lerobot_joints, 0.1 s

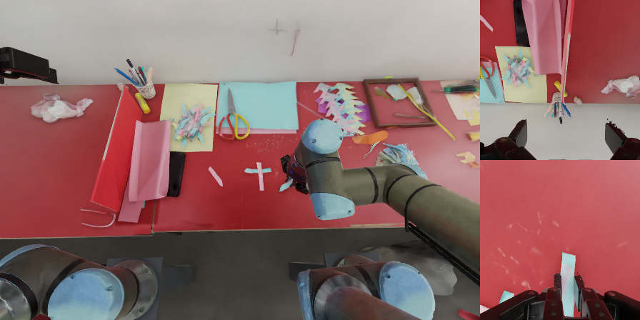R joints 95 -96 145 -140 -90 -115, 297 -160 36, 0 0 -100, -86 -50 0, 17. L joints 72 -127 111 -103 -82 -16, 371 377 438, 49 0 -87, 0 100 0, 87. Camera 70 14 758, 39 -1 -92, -2 -100 1
{"right_j1.pos": 94.8, "right_j2.pos": -96.3, "right_j3.pos": 145.5, "right_j4.pos": -140.0, "right_j5.pos": -89.9, "right_j6.pos": -114.9, "right_grip.pos": 19, "left_j1.pos": 71.7, "left_j2.pos": -127.1, "left_j3.pos": 111.1, "left_j4.pos": -102.8, "left_j5.pos": -81.9, "left_j6.pos": -15.6, "left_grip.pos": 100}

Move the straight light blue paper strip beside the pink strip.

{"right_j1.pos": 104.8, "right_j2.pos": -91.0, "right_j3.pos": 140.3, "right_j4.pos": -140.2, "right_j5.pos": -90.1, "right_j6.pos": -91.8, "right_grip.pos": 19, "left_j1.pos": 71.7, "left_j2.pos": -127.1, "left_j3.pos": 111.1, "left_j4.pos": -102.8, "left_j5.pos": -81.9, "left_j6.pos": -15.6, "left_grip.pos": 100}
